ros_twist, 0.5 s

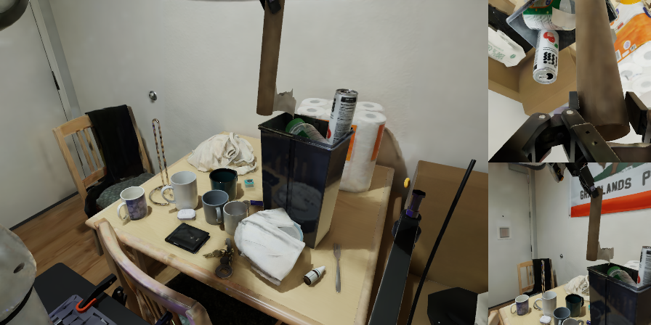R 643 -140 645, 36 -36 -86, 71 70 0, 47. Camera -48 -471 664, 75 44 -49, 50 -86 0

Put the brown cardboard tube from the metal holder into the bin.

twist: {linear: {x: 0.002, y: -0.025, z: 0.000}, angular: {x: 0.00, y: 0.01, z: -0.10}}
gripper: {position: 0.029}
